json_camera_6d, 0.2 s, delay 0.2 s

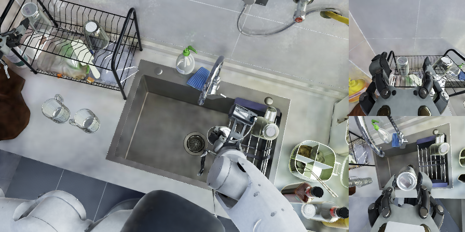R 151 54 899, 8 -37 92, 90 43 10, 54. L -472 -290 873, 29 -92 28, 96 28 -8, 86. Camera 1173, 0 -27 -96
{"right": {"position": [0.151, 0.054, 0.899], "rotation": [0.439, -0.820, -0.367, 0.895, 0.434, 0.102], "gripper": 0.054}, "left": {"position": [-0.472, -0.290, 0.873], "rotation": [0.009, -0.288, -0.958, 0.956, 0.283, -0.076], "gripper": 0.086}}

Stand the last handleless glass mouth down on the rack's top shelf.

{"right": {"position": [0.103, 0.045, 0.846], "rotation": [0.362, -0.842, -0.400, 0.931, 0.308, 0.194], "gripper": 0.014}, "left": {"position": [-0.472, -0.290, 0.873], "rotation": [0.008, -0.287, -0.958, 0.956, 0.282, -0.076], "gripper": 0.087}}
